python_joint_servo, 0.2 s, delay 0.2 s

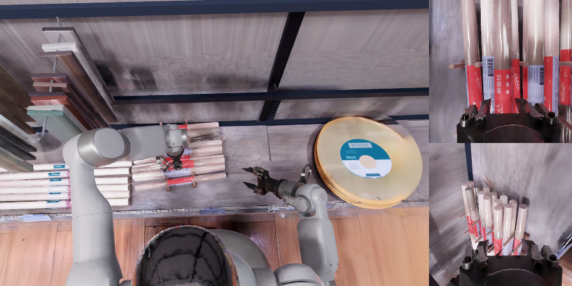R joints -75 63 40 112 152 -23 65, 400 -174 203, 46 63 -63, -76 -8 -64, 57. L joints -35 -81 119 -74 103 -29 -24, 493 94 96, 0 -1 -100, 100 8 0, 42. Camera 61 -30 1412, 37 -2 -93, -4 -100 1
right.servo_j([-1.310, 1.101, 0.697, 1.954, 2.649, -0.397, 1.133])
right.gripper.move(0.057)
left.servo_j([-0.615, -1.413, 2.076, -1.286, 1.801, -0.502, -0.421])
left.gripper.move(0.042)

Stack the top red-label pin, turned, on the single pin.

right.gripper.move(0.058)
left.servo_j([-0.573, -1.400, 2.041, -1.260, 1.851, -0.521, -0.427])
left.gripper.move(0.000)
